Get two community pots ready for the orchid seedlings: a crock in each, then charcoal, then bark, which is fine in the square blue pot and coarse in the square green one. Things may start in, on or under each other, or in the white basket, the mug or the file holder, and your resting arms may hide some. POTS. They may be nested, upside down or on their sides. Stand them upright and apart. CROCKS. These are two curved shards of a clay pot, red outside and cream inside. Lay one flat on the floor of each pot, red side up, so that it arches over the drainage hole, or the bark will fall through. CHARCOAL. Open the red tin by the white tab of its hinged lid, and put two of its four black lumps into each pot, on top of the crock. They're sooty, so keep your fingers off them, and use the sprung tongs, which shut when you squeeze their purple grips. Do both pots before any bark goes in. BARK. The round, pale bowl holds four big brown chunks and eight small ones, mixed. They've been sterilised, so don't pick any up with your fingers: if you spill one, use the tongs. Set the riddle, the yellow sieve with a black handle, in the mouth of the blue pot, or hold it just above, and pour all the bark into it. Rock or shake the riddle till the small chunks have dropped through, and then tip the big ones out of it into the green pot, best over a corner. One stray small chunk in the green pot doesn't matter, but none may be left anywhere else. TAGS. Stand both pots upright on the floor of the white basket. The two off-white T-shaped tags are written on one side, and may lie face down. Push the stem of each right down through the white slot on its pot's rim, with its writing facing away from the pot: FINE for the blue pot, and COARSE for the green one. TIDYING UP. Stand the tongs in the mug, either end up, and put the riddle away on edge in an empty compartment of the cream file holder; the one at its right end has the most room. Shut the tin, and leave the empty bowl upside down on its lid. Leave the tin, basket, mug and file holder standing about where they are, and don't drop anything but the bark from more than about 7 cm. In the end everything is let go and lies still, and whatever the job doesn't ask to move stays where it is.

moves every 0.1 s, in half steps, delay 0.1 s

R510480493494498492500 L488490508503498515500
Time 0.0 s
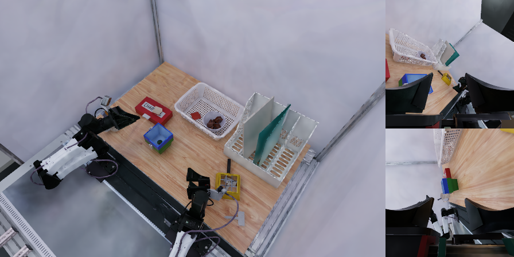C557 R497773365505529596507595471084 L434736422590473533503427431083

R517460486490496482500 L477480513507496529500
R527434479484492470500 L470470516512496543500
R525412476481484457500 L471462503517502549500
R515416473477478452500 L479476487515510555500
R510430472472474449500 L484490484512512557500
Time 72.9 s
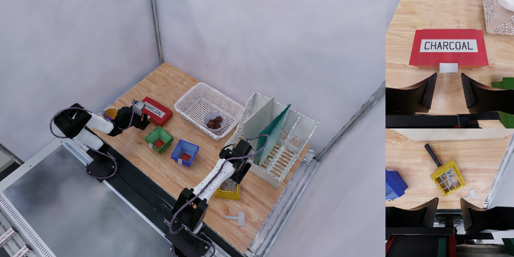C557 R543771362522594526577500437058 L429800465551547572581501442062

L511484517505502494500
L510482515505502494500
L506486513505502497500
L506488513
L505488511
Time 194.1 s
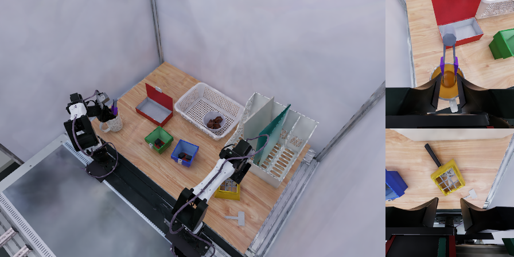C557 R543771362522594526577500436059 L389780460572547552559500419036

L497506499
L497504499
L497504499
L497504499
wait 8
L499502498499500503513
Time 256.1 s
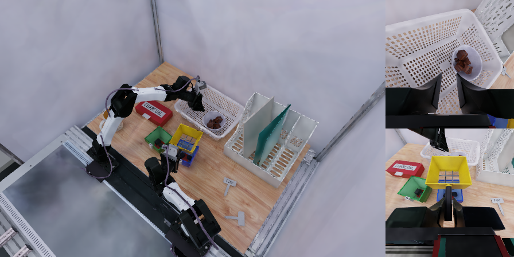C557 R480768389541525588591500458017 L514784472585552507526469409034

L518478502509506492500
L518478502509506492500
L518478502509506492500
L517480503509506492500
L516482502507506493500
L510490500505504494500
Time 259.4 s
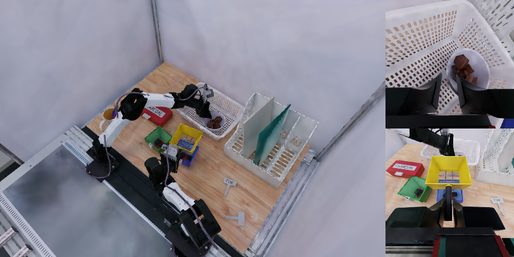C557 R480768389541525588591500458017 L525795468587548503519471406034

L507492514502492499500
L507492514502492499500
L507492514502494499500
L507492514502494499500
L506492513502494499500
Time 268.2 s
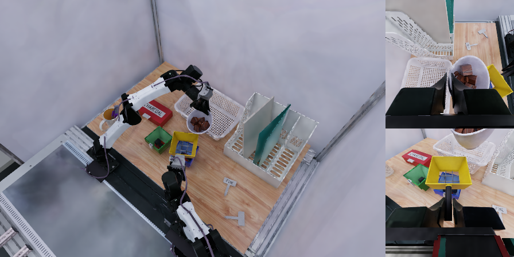C557 R484772381515523596599500485017 L519745432572549452442505418006

L499482503
L499476503503498493495
L499476503503498493495
L499476503503498493495
L498474501503498493495
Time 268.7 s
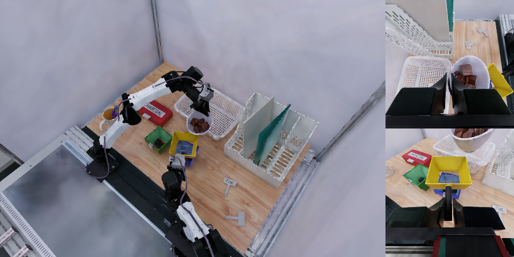C557 R484772381515523596599499485017 L519746432572550451442504418006

L498478501
L498488501
hold
L502512503
L502514503
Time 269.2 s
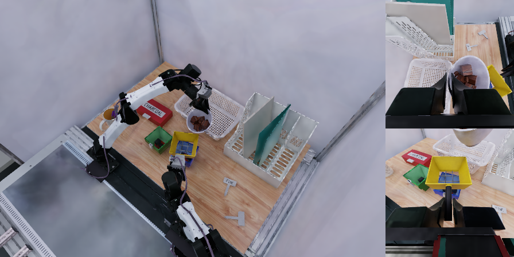C557 R484772381515523596599499485017 L519741432574547453443508418006

L502514503
L502514503
L502512503
L502512503
L502512503
L502512503
L502512503
L499514503
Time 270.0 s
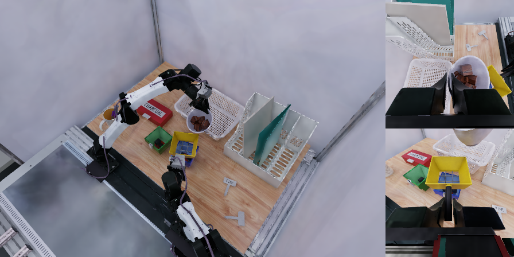C557 R484772381515523596599499485017 L519741432574547453443508418006

L499510503
L498506501
L498506501
L498504501
L498504501
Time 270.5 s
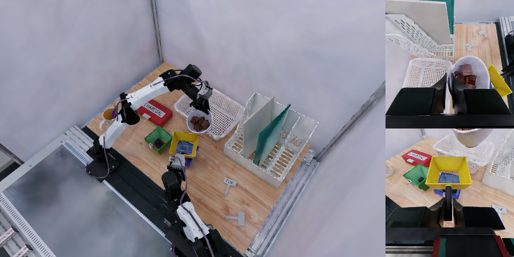C557 R484772381515523596599499485017 L519742432574548453443507418006

R500506500 L496508498503500498495
R500512500 L494512495507500496495
R500518500 L490508490514500485495
R501516502 L495468486524502467495
R499508503 L499434481534504450495
R499502506507500503490 L506418477539506444495
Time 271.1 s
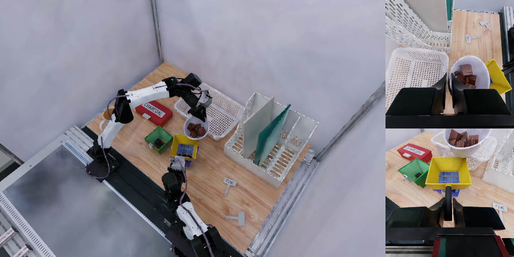C557 R485777380515526595599498485017 L515757431570554454444501417006

R498500504 L508420476541506443495
R498498504 L508422480539506447495
R498496504 L506424481538504450495
R498496504 L504424481538504450495
R497496502 L501424480538504450495
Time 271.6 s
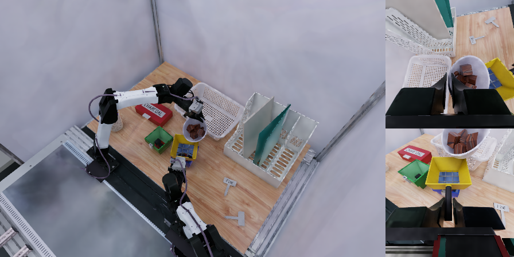C557 R485777381516524596599499484017 L513753427579547461445526420006

R497496502 L498424479538504450495
R497496502 L498426479540502451495
R498496501 L497426481540502451495
R498496501 L494428480541502450495
R498496501 L493428483541500450495
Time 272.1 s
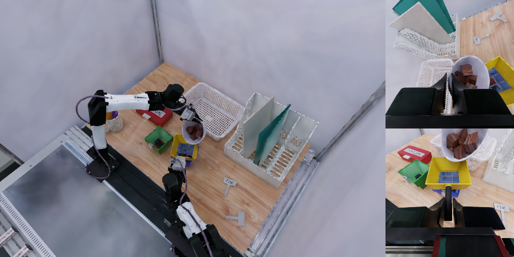C557 R485777381516524596599499484017 L510750423586539466450547427006

R498498501 L490430482541500450495
L492430484541500450495
L490432482541498450495
L489432483541498450495
L486434483540498449495
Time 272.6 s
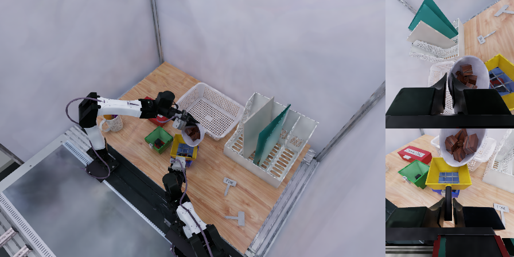C557 R485777381516524596599499484017 L506748418591529470458566438006

L486434483540498449495
L483436482540496449495
L482436481538496450495
L479438480538496450495
L478438481538496450495
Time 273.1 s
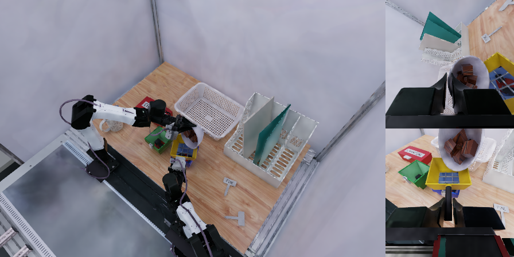C557 R485777381516523596599499484017 L501748413594518472469581451006

L475438481539496447495
L474440479539494447495
L471440479539494447495
L471438479537494448495
L468436478536494446495
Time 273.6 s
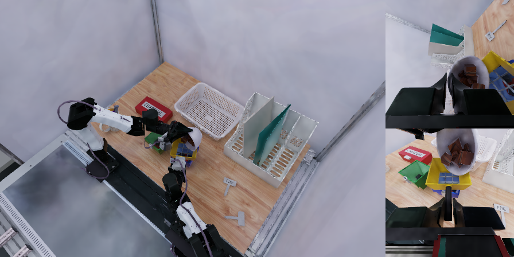C557 R485777381515523596599499485017 L497750408596507472483592466006

L465436478536494446495
L463434474538494445495
L464430476537494444495
L467432479535494445495
L469438483532494447495
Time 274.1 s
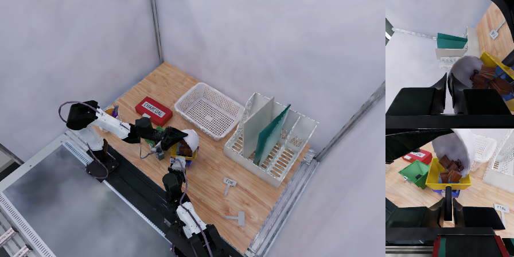C557 R485777381515523596599499485017 L491750402596496471498598482006

L474450486527494455495
L478456493521492464495
L478458493518492466495
L478460493517492469495
L477470491516494470495
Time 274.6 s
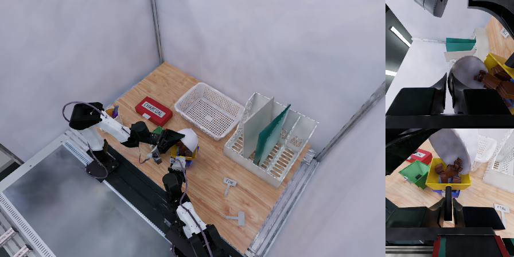C557 R485777381515523596599499485017 L488747399594485470513599493006

L477476491517494472495
L478474493515494473495
L482470495513494477495
L484466498510494479495
L486466500506494481495
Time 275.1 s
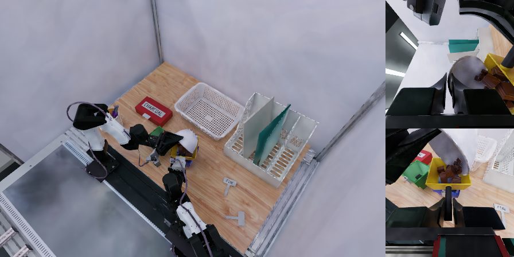C557 R485777381515523596599499485017 L487748397593481468520598499006

L487472502506494484495
L488474501504494485495
L489478502504494488495
L492480503502496489495
L495488503501496494495
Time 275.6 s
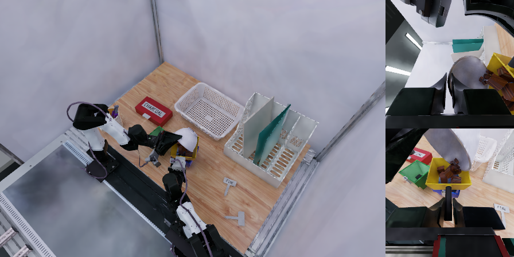C557 R485777381515523596599499485017 L485745397592476469525597501006

L498494504
hold
hold
hold
hold
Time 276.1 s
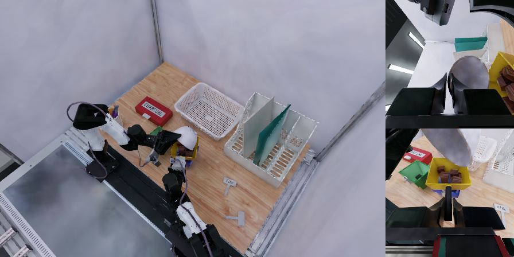C557 R485777381515523596599499485017 L485744397592474471528596502006

hold
hold
hold
L497486502
L493472504
L487446509
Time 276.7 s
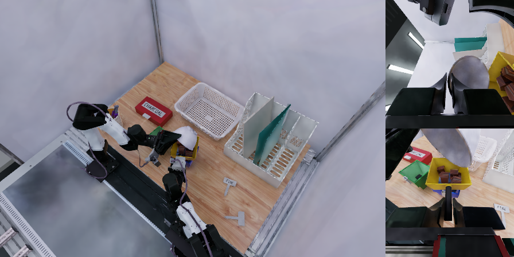C557 R485777381515523596599499485017 L485744397592475471527596502006

L483428514
L482422527500496500495
L486420536499492503495
L496438534501492504495
L497448546499488506495
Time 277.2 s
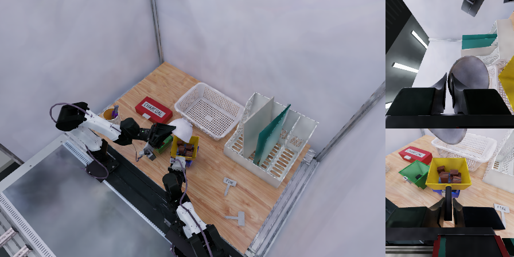C557 R485777381515523596599499485017 L479730401592472474530595503006

L494460559500482507495
L496472558500482507495
R488496503500514493490 L490464570499480503495
R477492509498526487490 L488458578500478500495
R478488510500530486490 L491462572500480500495
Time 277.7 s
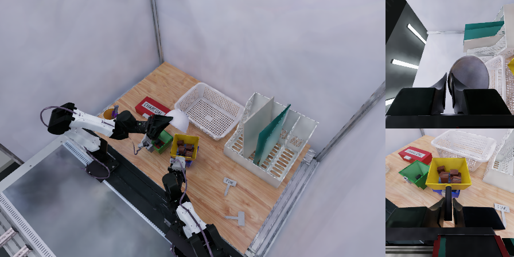C557 R484777381517523596598498483017 L476726410595475483526596506006

R482482512500538483490 L487460574501480497495
R488478511503544483490 L486460575502480496495
R495480506502540484490 L487464567502484496495
R498474504499532477490 L485462573501482494495
R509474499495526467490 L482458573501484494495
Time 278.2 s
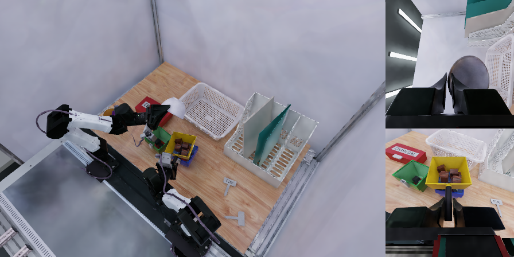C557 R476777384534523591594487468017 L473724425597477498523597510006

R513474498495520467490 L486458561501488494495
R509474499491516462490 L484454569503488493495
R511472498487512456490 L482456570503488493495
R512474497488512457490 L487458559501492494495
R512474497487510453490 L486462568499490496495
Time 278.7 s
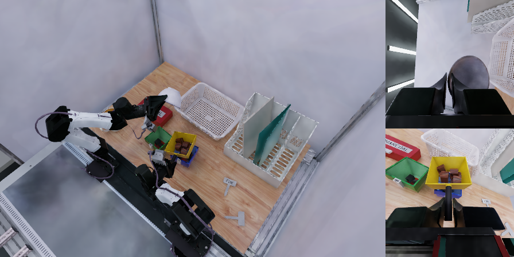C557 R474775385543522588589470465017 L469722439597476510522597513006

R514474495485510450490 L490466570499492496495
R517474496486510451490 L494472562501494497495
R517474496484510448490 L491470572499494498495
R517472493482510445490 L488462571499494496495
R517474493485510450490 L492458556
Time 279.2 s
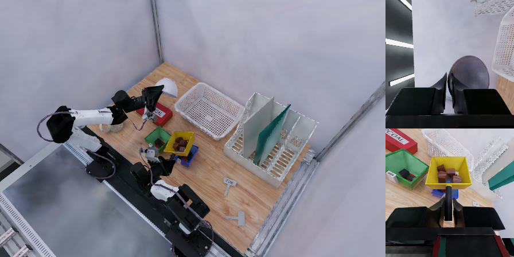C557 R473774386546521586581451468017 L465720453595477520521597515006

R514474493486510454490 L496466537
R518476490489510459490 L505474511501506497495
R517478493500510483490 L509476499502508496495
R520484491511510505490 L508474502502506496495
R524488489519510524490 L508474502502504496495
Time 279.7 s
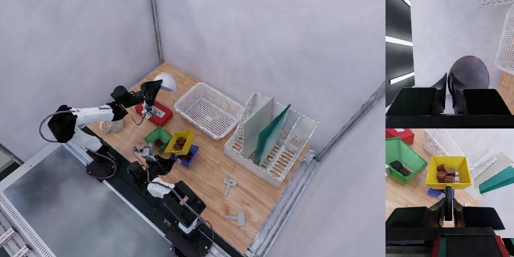C557 R473773386549519585573437473017 L463719458595476522521597515006

R525490488525510536490 L506474505
R522494490529510546490 L505478504
R518494495532508554490 L504488502
R516498499532508558490
R514498500533508560490
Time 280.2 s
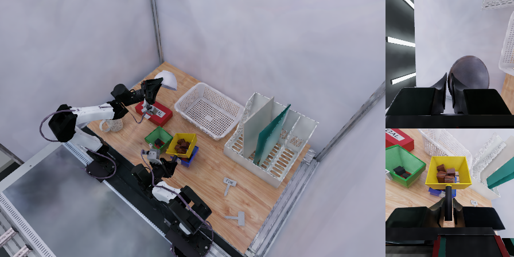C557 R476775383546521586583455466017 L464715458595474520523596516006

R511496502534508561490
R509496503534506561490
R508488504535506563490
R506480505535506563490
R503470505535506563490
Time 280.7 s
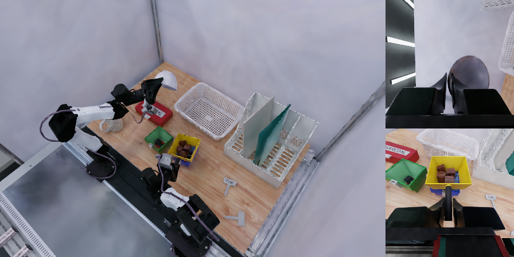C557 R479778382541523588591488460017 L464715458595474520523596516006

R503464505535504563490
R505464504535504563490
R506466505535504563490
R506468505535504563490
R504468507535504563490
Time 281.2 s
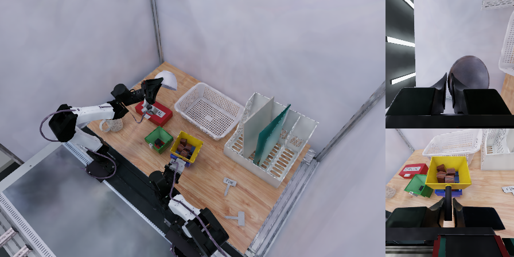C557 R481776381535522591588525460017 L464715458595474520523596516006

R502466506535502563490
R500464507534502564490
R496466508529500550490
R494466509524500539490
R491476511511500509490
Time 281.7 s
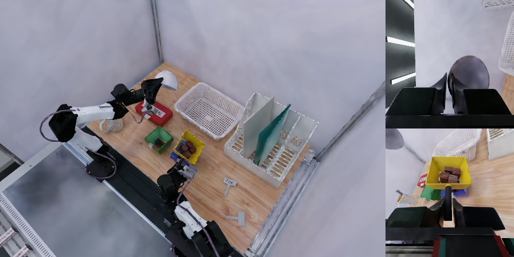C557 R483774380531520593575555463017 L464715458595474520523596516006

R489482512501500487490
R487484513493500471490
R488484515489502459490
R490484514485502452490
R491486511484502448490
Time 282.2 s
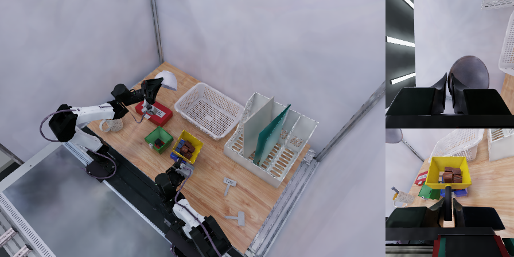C557 R481775381532521593581545462017 L464715458595474520523596516006

R495488511484504448490
R496492508483504446490
R498488508483506446490
R498484508482506445490
R501476509482508445490
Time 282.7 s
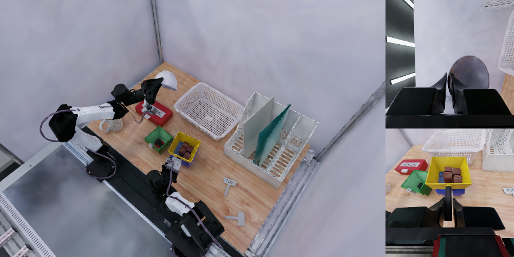C557 R478778382536524590591511461017 L464715458595475520523596516006

R501466509483508444490
R503466505481508440490
R504466502480508439490
R506466501479508437490
R507466500478508435490
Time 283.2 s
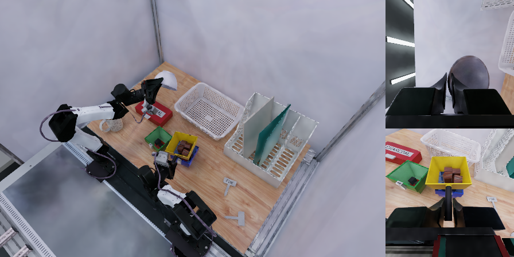C557 R475776384542523588590479462017 L464715458595475520523596516006

R511468498478508435490
R512468497477508434490
R518474495484510448490
R522478493490510461490
R527484489502510489490
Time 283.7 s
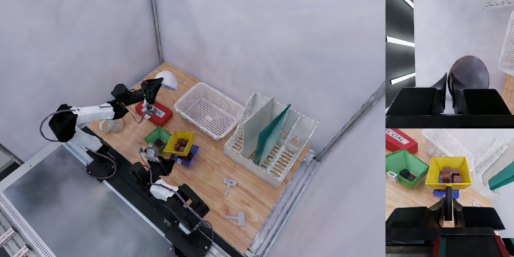C557 R473774386546521586582452468017 L464715458595475520523596516006

R528488488511512509490
R528492488519512528490
R527496486524510539490
R525498490528508549490
R519498497532508554490
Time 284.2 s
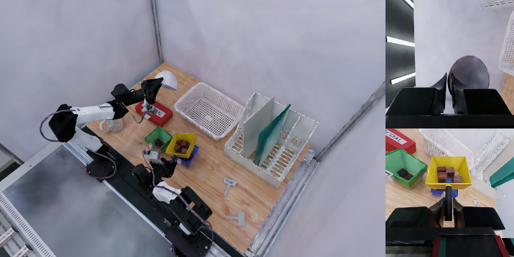C557 R476775383546522586585459466017 L464715459595475520523596516006

R511494502526508542490
R506494505526506542490
R504494507526506545490
R507494503525506541490
R505486504521506531490
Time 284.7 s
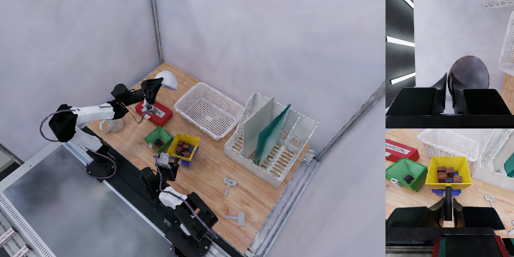C557 R478778382542523588591484461017 L464715459595475520523596516006

R502482506516506520490
R500480507513504515490
R503480508512504511490
R504480507511506509490
R504482507510506508490
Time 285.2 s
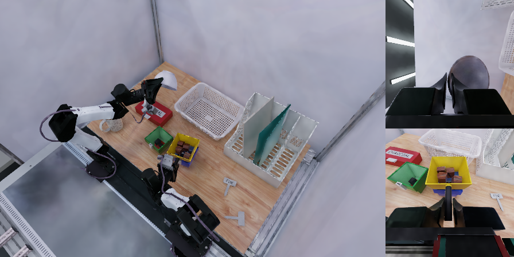C557 R478778382540523589592493461017 L464715459595475520523596516006

R505482504509506506490
R505486504508504504490
R504488502507504503490
R506494501
R506500498
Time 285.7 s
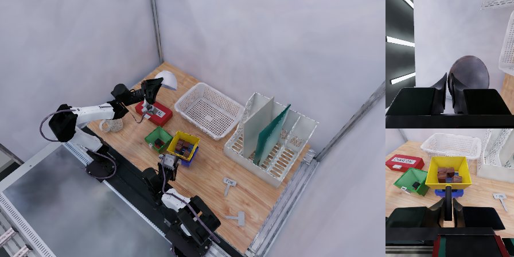C557 R478776383540521589591499459017 L464715459595475520523596516006

R505502497
R505504497
R503504498
R502504499
hold
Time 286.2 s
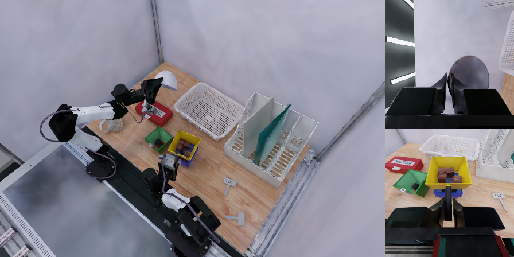C557 R478776383541520589591499458017 L464715459595475520523596516006

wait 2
R500482500
R500458500496498498490
R501442504493484493490
R502424513492470488490
R500434522487456485490
R495450528484446480490
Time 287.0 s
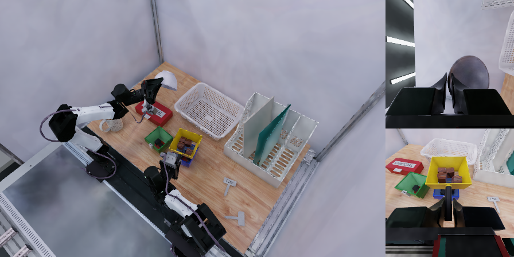C557 R481769383539520590592496461017 L464715459595475520523596516006

R486464533480438477490
R480470538480432477490
R475468541482430481490
R470464542486428483490
R467462544490426485490
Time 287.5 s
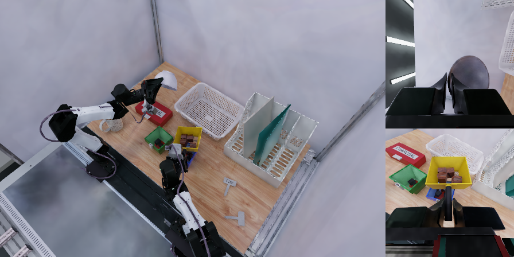C557 R488766388521529593597480484017 L464715459595475520523596516006

R465460545491424487490
R467456547494422487490
R465456548494422487490
R465456548495422489490
R467454547497422488490
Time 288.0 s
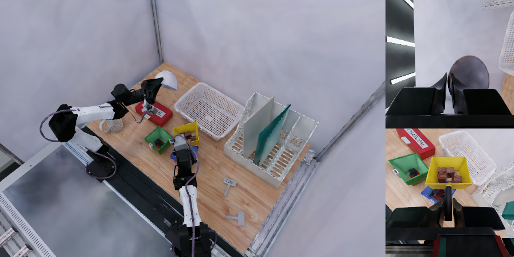C557 R493766395497540591594471516017 L464715459595475520523596516006

R468452549498422489490
R471452546498422489490
R474452547498422489490
R475452546498422489490
R481450547499422491490
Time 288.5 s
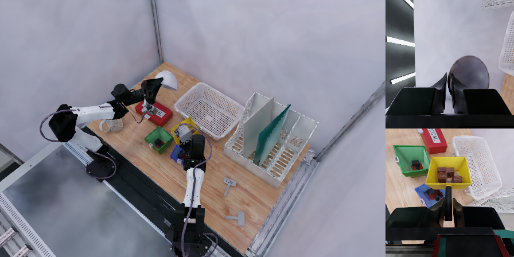C557 R497764404475552582582466547017 L464715459595475520523596516006

R484450545497422492490
R472450526498438487490
R457450505502452482490
R444450485504464478490
R444448485504472473490
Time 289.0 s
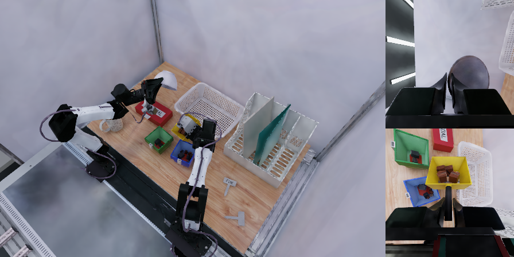C557 R501760412463561570561460568017 L464715459595475520523596516006

R450440490507480471490
R459434496510486469490
R462436497512488468490
R463436496512490468490
R463442496511490466490
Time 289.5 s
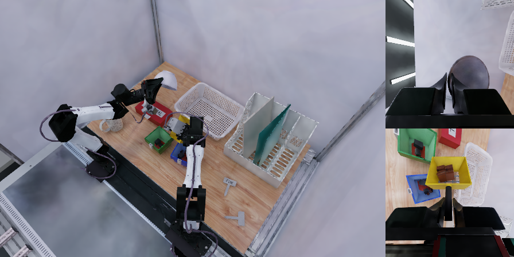C557 R495758411473570565546450573017 L464715459595475520523596516006

R465446495511492466490
R462450494511492466490
R461454493510492464490
R458458492508494466490
R456460492505494465490
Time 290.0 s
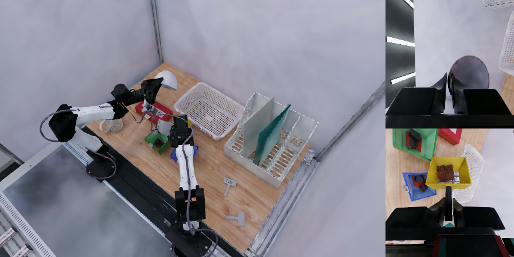C557 R488754411488573567529438573017 L464715459595475520523596516006

R458466492505496468490
R461470495504496471490
R462474501504498473490
R463476503504498473490
R463478503502498474490
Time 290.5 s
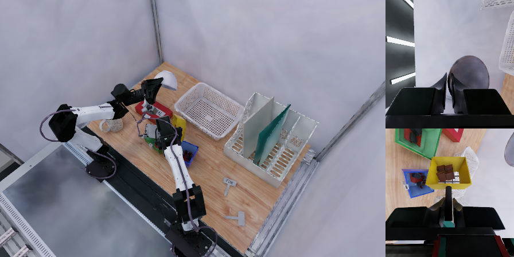C557 R481751410502573568514432572017 L464715459595475520523596516006

R462480501502498474490
R462482501502500474490
R461482500504500473490
R461484500502500474490
R460484498502500474490
